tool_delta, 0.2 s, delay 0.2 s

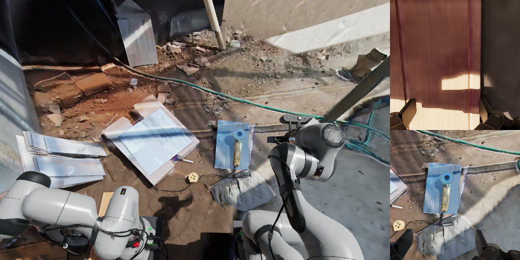R 403 780 466, 1 88 48, 100 1 -5, 89. L -545 1410 194, 18 98 -1, -98 18 -1, 90. Camera 1418, 2 83 56, 100 -2 0

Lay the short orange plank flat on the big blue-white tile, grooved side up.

L509458521503500505500
